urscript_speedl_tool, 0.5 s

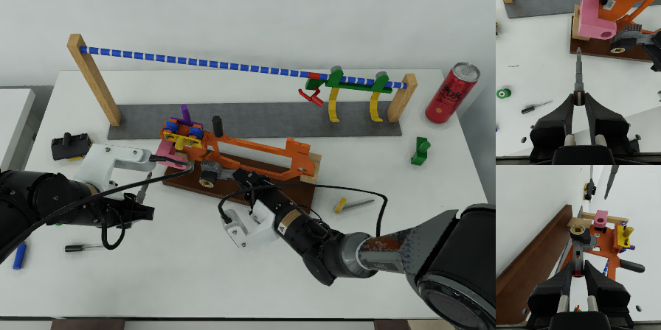R -16 605 320, -60 27 76, -30 -95 10, 18. L -208 580 244, 19 93 30, 97 -14 -20, 18. Camera 705, -1 87 50, 100 1 0

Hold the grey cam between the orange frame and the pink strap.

speedl(in_tool([-0.001, -0.003, 0.000, 0.02, 0.00, 0.00]), a=5) # right
rq_move(242) # right
speedl(in_tool([0.024, 0.036, 0.025, -0.06, -0.03, 0.07]), a=5) # left
rq_move(244) # left
